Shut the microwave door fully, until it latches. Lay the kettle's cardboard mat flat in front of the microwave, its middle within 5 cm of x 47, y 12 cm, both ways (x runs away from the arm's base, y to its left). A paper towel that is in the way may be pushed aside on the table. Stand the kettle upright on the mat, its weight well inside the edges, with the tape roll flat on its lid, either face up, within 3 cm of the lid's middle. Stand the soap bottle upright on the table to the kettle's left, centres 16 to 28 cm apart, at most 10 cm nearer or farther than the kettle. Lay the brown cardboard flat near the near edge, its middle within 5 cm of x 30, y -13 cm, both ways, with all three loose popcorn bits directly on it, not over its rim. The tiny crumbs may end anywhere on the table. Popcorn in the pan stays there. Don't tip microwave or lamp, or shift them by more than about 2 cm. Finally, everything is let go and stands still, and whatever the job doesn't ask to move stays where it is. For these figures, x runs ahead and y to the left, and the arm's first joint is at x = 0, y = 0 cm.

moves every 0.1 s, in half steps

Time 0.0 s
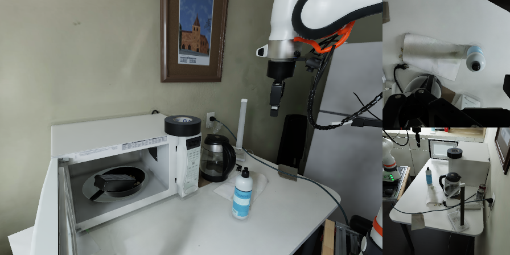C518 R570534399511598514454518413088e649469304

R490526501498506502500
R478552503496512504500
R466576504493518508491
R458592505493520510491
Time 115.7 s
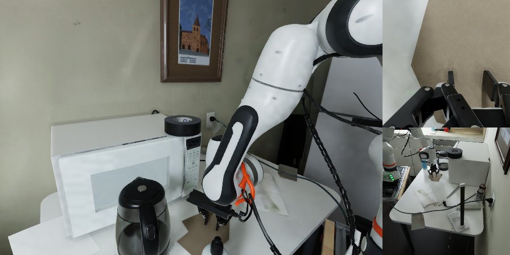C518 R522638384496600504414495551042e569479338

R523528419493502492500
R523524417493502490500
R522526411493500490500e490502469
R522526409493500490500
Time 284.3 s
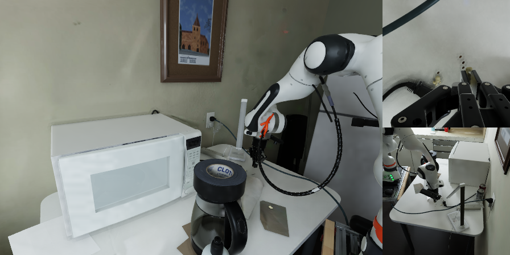C518 R592626477496600499526500403010e606488386

R503488492
R498494496
hold
R496504502
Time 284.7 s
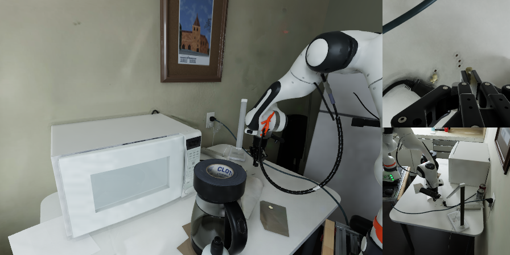C518 R592624476497600498526499404010e606486384

R498506502
R502504504
R502504504
R502504506
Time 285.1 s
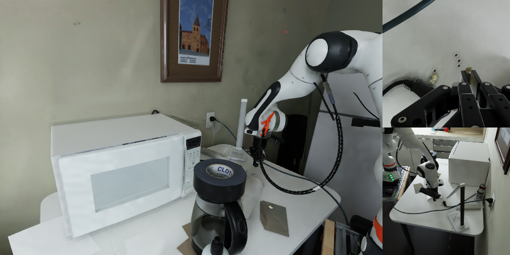C518 R592625476497600498526499403010e606486384

R500504504
R500504504
R500504504
R500504504
R500504504
R500504504
R500504506
R498504506
R498502506
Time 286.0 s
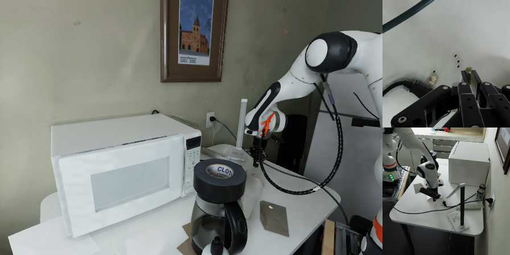C518 R593625476497600498526499403010e606487384

R498500506
R497500508
R498500506
R498500504
hold
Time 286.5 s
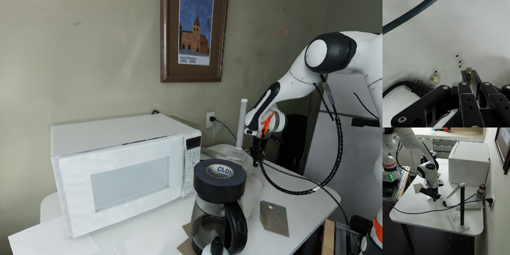C518 R592625476497600498526499403010e606487385

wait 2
R496500470500504500491
R494498439498506498491
R494498439498506498491
R493492417496506498491
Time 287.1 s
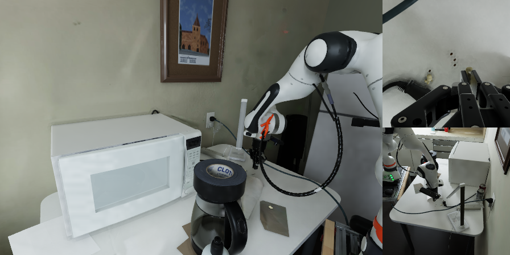C518 R591627473498600498523498403010e605486384

R496482402496506498491
R499476388494508496491
R500474378494508496491
R500472374496508496491
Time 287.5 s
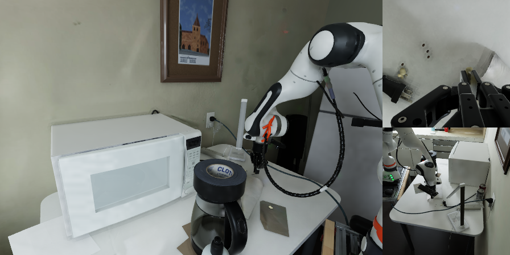C518 R589628461500600494520495402010e604482379

R500472374496508496491
R502474372496508496491
R502474372496510496491
R504474374496510496491
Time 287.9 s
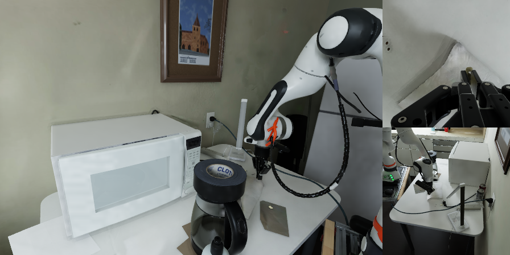C518 R588627446502600492515492402010e604477372

R502474374496510496491
R502474374496508496491
R502474376496508496491
R502476376496508498491
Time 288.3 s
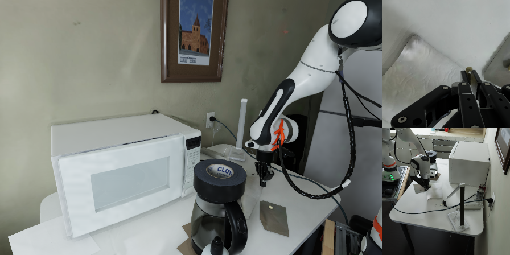C518 R586626431505599489511488401010e604472365

R502476378496510498491
R502476380496510498491
R504482380496510498491
R504490380496510498491
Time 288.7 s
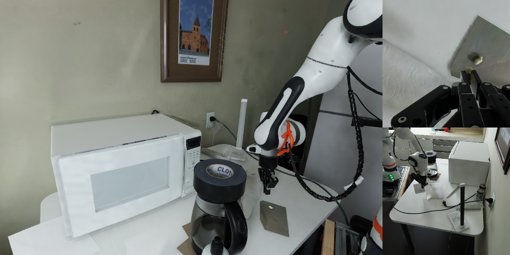C518 R585626416507599485506485401010e606469359

R503494390498510498491
R506508408498506498491
R507516426
R508522440
